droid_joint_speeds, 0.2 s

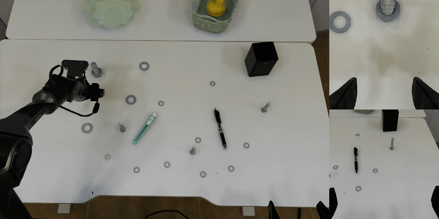R joints 3 -1 -27 -2 64 -1, 103 -306 248, 87 5 -50, 6 -100 1, 100. L joints -8 111 -68 10 27 -17, 437 266 71, 40 1 -92, 3 -100 0, 57. Camera 21 -19 942, 39 3 -92, 7 -100 0

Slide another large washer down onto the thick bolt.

[0.00, 0.00, 0.00, 0.00, 0.00, 0.00, 0.00, -0.09, -0.27, 0.59, 0.25, -0.19, -0.42, 0.42]
